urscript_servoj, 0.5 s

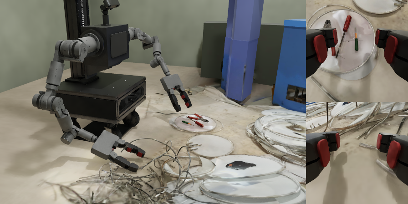R joints 88 -61 -6 56 -84 -74 -16, 364 -335 39, 91 12 -39, 4 -98 -22, 106. L joints -93 -19 162 -123 22 36 -76, 467 360 146, 55 -28 -79, -49 -87 -3, 106. Camera 941 -1677 952, -32 88 -34, 94 34 0
servoj([1.5310, -1.0668, -0.1092, 0.9707, -1.4666, -1.2850, -0.2726]) # right
rq_move(0) # right
servoj([-1.6251, -0.3342, 2.8341, -2.1538, 0.3842, 0.6238, -1.3288]) # left
rq_move(0) # left

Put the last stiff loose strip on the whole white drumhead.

servoj([1.5400, -1.1384, -0.1578, 0.8231, -1.5108, -1.3284, -0.1660]) # right
servoj([-1.6534, -0.3424, 2.8853, -2.1556, 0.4315, 0.6456, -1.3683]) # left
